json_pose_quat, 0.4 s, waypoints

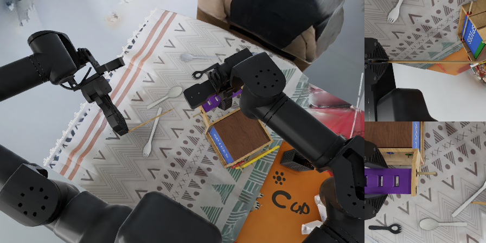R 451 50 179, 0 -1 -100, 52 86 -1, 44. L 213 258 179, -43 -80 -42, -49 -18 85, 4. Camera 164 18 1035, 19 11 -98, 49 -87 0
{"right": {"position": [0.451, 0.050, 0.179], "rotation": [0.001, 0.268, 0.963, -0.004], "gripper": 0.044}, "left": {"position": [0.213, 0.258, 0.179], "rotation": [0.537, 0.768, -0.346, -0.041], "gripper": 0.004}}

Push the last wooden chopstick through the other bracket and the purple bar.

{"right": {"position": [0.452, 0.050, 0.179], "rotation": [-0.001, 0.268, 0.963, 0.000], "gripper": 0.000}, "left": {"position": [0.230, 0.215, 0.181], "rotation": [0.484, 0.831, -0.242, -0.132], "gripper": 0.000}}
